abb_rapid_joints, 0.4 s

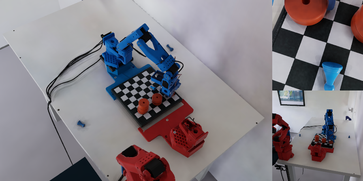R joints -14 36 -1 56 95, 225 64 41, -2 0 -100, 25 -97 -1, 41. Camera 630 -405 931, -45 35 -82, 60 80 1
MoveAbsJ [-14.0,36.2,-1.1,56.5,94.6], vmax, fine, tool0;
g_MoveTo 40.8;

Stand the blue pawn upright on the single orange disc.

MoveAbsJ [-13.6,33.2,-0.8,59.4,95.0], vmax, fine, tool0;
g_MoveTo 42.6;
